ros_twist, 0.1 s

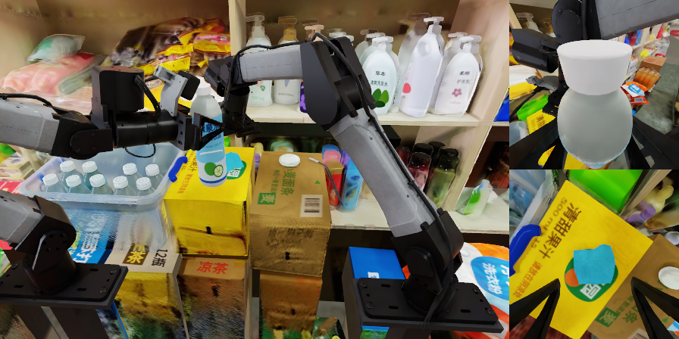R 410 64 293, 28 19 -94, 58 -81 1, 97. L 244 74 436, 70 -68 -20, -70 -72 0, 61. Camera -319 -54 683, 84 5 -54, 6 -100 0

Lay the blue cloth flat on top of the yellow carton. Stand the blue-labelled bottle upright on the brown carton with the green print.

right_twist: {linear: {x: -0.028, y: -0.174, z: 0.077}, angular: {x: 0.03, y: -0.02, z: -0.21}}
right_gripper: {position: 0.098}
left_twist: {linear: {x: 0.000, y: 0.000, z: 0.000}, angular: {x: 0.00, y: 0.00, z: 0.00}}
left_gripper: {position: 0.021}
